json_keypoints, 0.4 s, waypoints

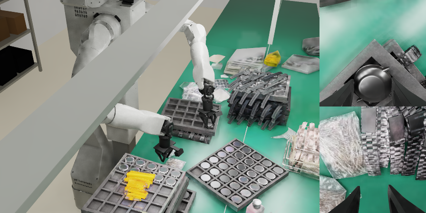R 394 -322 57, 0 0 -100, -31 -95 0, 36. L 555 -6 97, 20 -17 -96, -65 -76 0, 47. Base. Camera 848 -1642 1337, -28 78 -56, 94 34 0
{"right": {"points": [394.1, -321.7, 177.2, 403.2, -295.0, 57.3, 385.7, -348.1, 57.2]}, "left": {"points": [530.6, 14.2, 212.5, 533.1, -31.5, 96.6, 576.9, 19.5, 96.9]}, "base": [0.0, 0.0, 0.000]}

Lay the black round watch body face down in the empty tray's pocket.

{"right": {"points": [394.0, -321.8, 177.3, 403.1, -294.8, 57.4, 385.4, -348.4, 57.3]}, "left": {"points": [528.7, 16.0, 213.6, 534.2, -25.6, 97.7, 571.3, 17.5, 97.9]}, "base": [-0.1, 0.0, 0.000]}
